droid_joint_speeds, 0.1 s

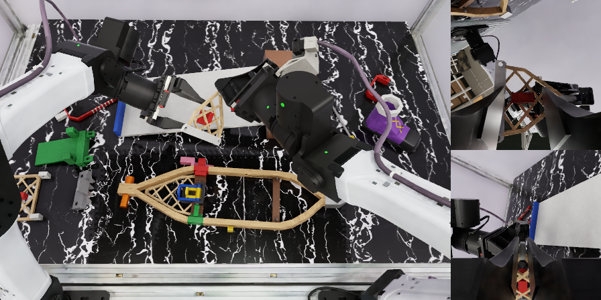R joints 37 83 51 21 8 55, 365 -20 241, 86 47 -19, 16 -60 -78, 8. L joints -18 110 86 -46 58 -83, 328 31 194, -10 -86 -50, 84 -34 42, 44. Camera -10 -11 724, 45 -1 -89, 0 -100 1

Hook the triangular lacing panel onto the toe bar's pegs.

[0.00, 0.00, 0.00, 0.00, 0.00, 0.00, 1.00, 0.00, 0.00, 0.00, 0.00, 0.00, 0.00, 0.49]
